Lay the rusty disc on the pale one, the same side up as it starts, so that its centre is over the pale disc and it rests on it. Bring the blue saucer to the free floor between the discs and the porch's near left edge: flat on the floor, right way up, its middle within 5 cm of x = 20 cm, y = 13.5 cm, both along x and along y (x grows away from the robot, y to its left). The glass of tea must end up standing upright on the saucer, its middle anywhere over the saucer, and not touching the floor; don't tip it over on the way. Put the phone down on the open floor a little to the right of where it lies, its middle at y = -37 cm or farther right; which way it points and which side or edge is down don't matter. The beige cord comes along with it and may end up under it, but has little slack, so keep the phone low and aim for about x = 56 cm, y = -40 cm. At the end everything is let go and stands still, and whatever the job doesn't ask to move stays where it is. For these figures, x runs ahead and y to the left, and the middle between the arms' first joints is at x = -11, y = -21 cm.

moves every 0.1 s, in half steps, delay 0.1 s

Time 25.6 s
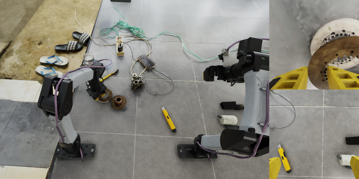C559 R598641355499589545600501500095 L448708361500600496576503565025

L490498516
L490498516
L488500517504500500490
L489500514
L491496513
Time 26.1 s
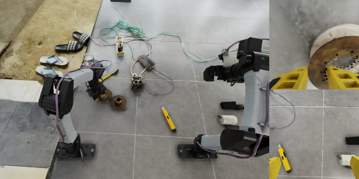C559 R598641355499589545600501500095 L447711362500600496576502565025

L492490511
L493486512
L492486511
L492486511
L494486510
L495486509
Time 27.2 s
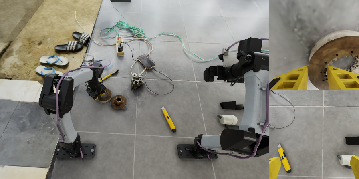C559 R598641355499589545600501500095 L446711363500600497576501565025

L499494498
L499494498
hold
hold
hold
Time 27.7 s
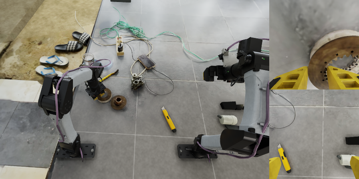C559 R598641355499589545600501500095 L446710363500600498576501565025

hold
L501510502
L501518502
L501518502
L501524502
L502530499
L501534497
L500538496
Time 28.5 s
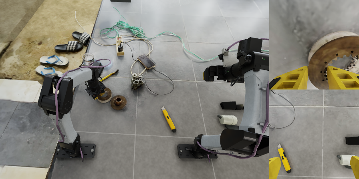C559 R598641355499589545600501500095 L446710364500600500576500565025

L500540496
L500540496
L499538494
L500534491
L500532491
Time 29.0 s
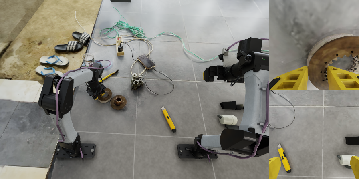C559 R598641355499589545600501500095 L446712364501600500576499565025

L500530491
L500530491
L500526491
L500514496
L502504499
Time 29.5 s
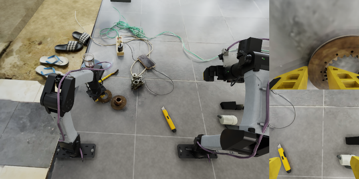C559 R598641355499589545600501500095 L446715363500600498576501565025

hold
hold
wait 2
L499500498500500500514
L500500500500500500514
L500500500500500500513
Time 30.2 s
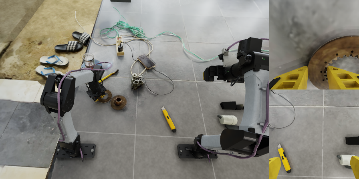C559 R598641355499589545600501500095 L446716363500600498576501565031

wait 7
L498484501
L496470502
L486458513506498495500
L479446526513498489500
L459448544524496480500
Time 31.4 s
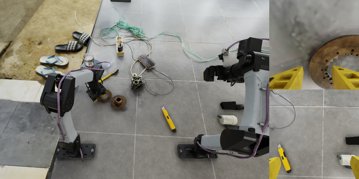C559 R598641355499589545600501500095 L445714364500600498576501565038

L450450558529496473500
L447462570535496467500
L449474574538500464500
L472480558533504471500
L473480560534506470495
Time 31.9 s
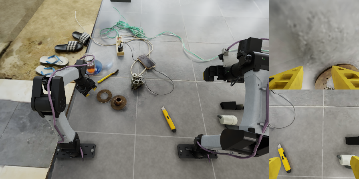C559 R598641355499589545600501500095 L432710373513598513568481571038

L471478568538506468495
L479480557533506473500
L465484561533502473500
L465490566534504470500
L476492556529504473500
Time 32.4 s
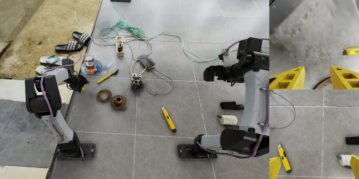C559 R598641355499589545600501500095 L424708382526592529561460568034

L465486566535502472500
L461474576542502471500
L470470572539504475500
L464470573539504475494
L470468570538504477494
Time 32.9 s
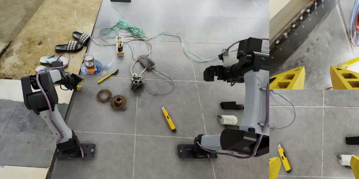C559 R598641355499589545600501500095 L415710390538582542550443565033

L471468568538504477500
L477470553532504483500
L481468549530504483500
L485468547529506486500
L484470545527504487500
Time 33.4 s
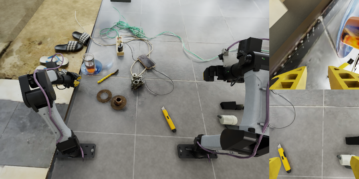C559 R598641355499589545600501500095 L410709397545572552542431558029

L483472539523502487500
L484472536521502488500
L487472533520504490500
L487474533520502490500
L488476530520502490500
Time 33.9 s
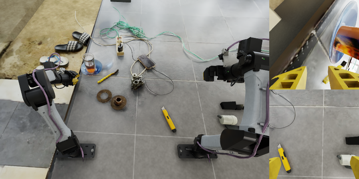C559 R598641355499589545600501500095 L407709401548566557539425554029

L487476528519502489500
L491476527518504491500
L492474524517504494500
L495474522515504495500
L496476520513504496500
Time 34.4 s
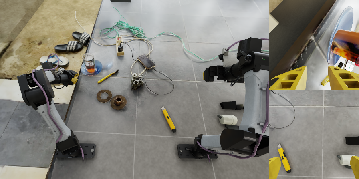C559 R598641355499589545600501500095 L406709402550563560536423552029

L496476520513504496500
L497478517512504497500
L496482515510502497500
L498488510508502498500
L500494504
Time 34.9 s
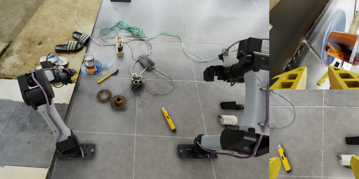C559 R598641355499589545600501500095 L405706404551560562535420548029

hold
hold
hold
hold
L507512505
L511520513
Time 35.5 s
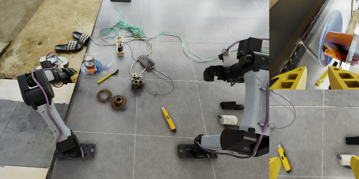C559 R598641355499589545600501500095 L405705405552558563535419546029

L512522512
L513522514
L517514516
L517514516
L515514517
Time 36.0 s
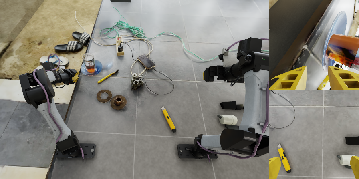C559 R598641355499589545600501500095 L406709407552558563534418547029

L511512514
L510512515
L510512515
L506510513
L504506509
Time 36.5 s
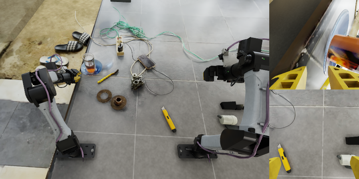C559 R598641355499589545600501500095 L408711409553557563533418546028

L503506507498498505500
L504508505496498506500
L504508505496498506500
L504506505498498505500
L504506503
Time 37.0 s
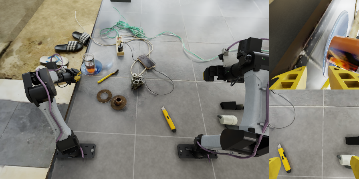C559 R598641355499589545600501500095 L408711409552557563534418546028

L502506499
L499506498
L500506496
L500506496
L500506496
L500506496
L500506496
L500506496
L500504496
L503504501
L507502505
L512500512
L518498518
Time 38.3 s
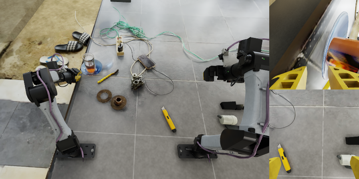C559 R598641355499589545600501500095 L409711410551558564535419546028

L519500522
L519498522
L516498519
L513498518
L514498520
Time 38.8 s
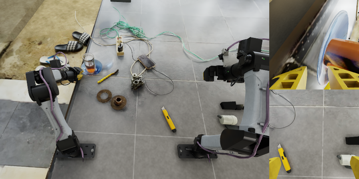C559 R598641355499589545600501500095 L412711413550559563536420547028

L512498516
L511498514
L508498512
L507498510
L506498508
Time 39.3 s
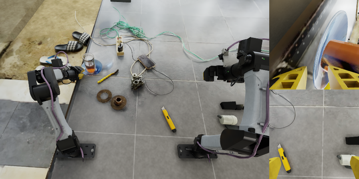C559 R598641355499589545600501500095 L413711415550560563536420548028

L505498506
L505498506
L505498506
L505500506
L504500503
hold
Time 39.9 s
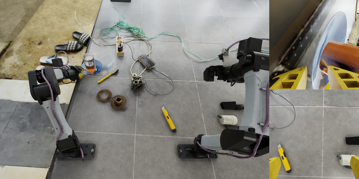C559 R598641355499589545600501500095 L413711416550559563535419547028

hold
hold
L504504500499502498495
L504508500499502498495
L504508500499502498491
L504508498499500498491
